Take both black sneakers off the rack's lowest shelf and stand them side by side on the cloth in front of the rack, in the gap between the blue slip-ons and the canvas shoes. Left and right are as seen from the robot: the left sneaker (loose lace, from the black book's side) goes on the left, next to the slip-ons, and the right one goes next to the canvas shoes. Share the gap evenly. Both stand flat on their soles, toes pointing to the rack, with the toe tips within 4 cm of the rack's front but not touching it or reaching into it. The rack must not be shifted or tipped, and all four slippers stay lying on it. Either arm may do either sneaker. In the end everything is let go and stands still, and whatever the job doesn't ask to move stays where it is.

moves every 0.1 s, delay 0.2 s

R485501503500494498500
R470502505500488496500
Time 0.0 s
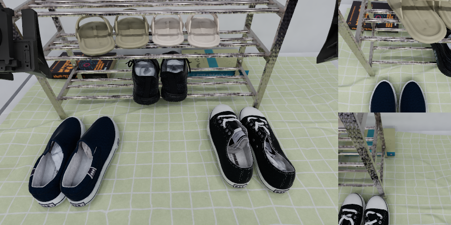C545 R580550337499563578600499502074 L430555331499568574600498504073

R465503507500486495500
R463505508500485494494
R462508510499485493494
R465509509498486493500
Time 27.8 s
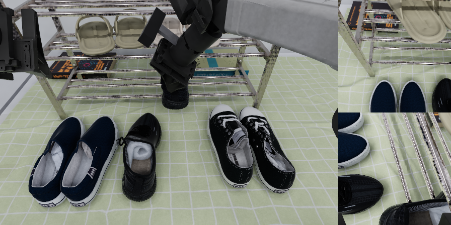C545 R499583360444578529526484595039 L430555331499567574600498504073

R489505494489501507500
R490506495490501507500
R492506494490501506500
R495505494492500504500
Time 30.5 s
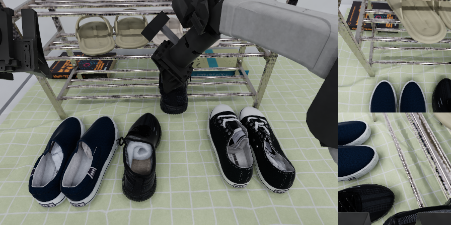C545 R496586359438576519530501595012 L430555331499567574600498504073

R499499502
R499499502
R500499502
R500499502
R500499502
R500499502
R500499502
R499498502
R499499502
R499498502
R500499502
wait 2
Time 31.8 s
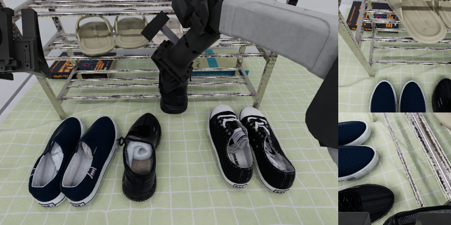C545 R496586359438576519530501595012 L430555331499567574600498504073

hold
R500493495
R500486490
R501480479
R502474468
R504470455
R504466450
R504464456503501503490
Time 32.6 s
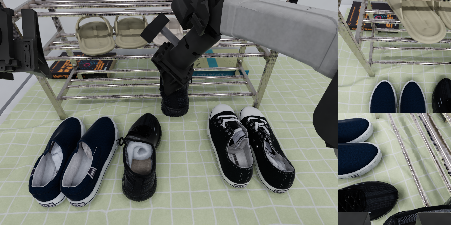C545 R497586353440578517530503595012 L430555331499567574600498504073

R506465457504501504490
R509468457504502504490
R511473452503502503490
R508477464503502503490
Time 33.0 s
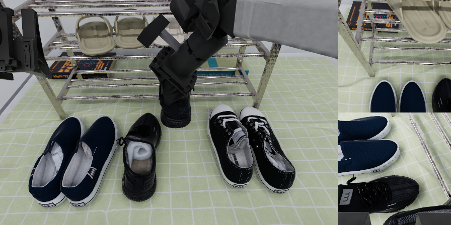C545 R498581339439578516530504595012 L430555331499567574600498504073

R507480464503502503490
R508483461502502503490
R511486452501502503490
R508484462502501504490
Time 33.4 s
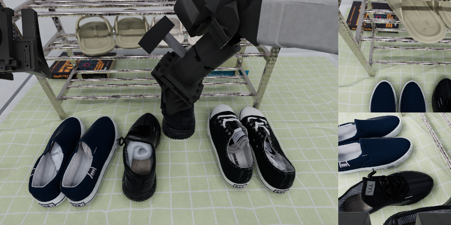C545 R500580328439578516531504595012 L430555331499567574600498504073

R506489464502501504490
R506497463502502504490
R508504456501502502490
R508512457
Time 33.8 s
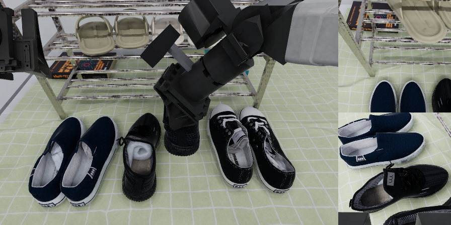C545 R501580317438577517532505595012 L430555331499567574600498504073

R507518464501502503490
R507517474501503502490
R508520483
R506517491502502502490
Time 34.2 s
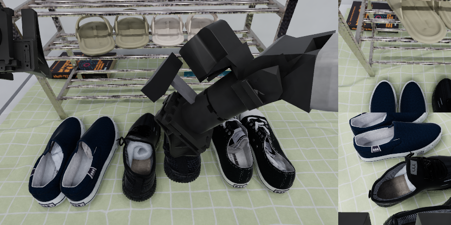C545 R501588305437577515531507595012 L430555331499567574600498504073

R506515494503501502490
R506512494
R505510494
R504506495
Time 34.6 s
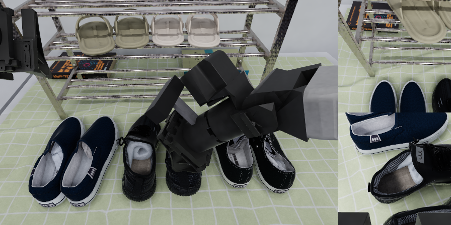C545 R502595304438576516533508594012 L430555331499567574600498504073

R504506495
R504507494
R504508494
R505510494
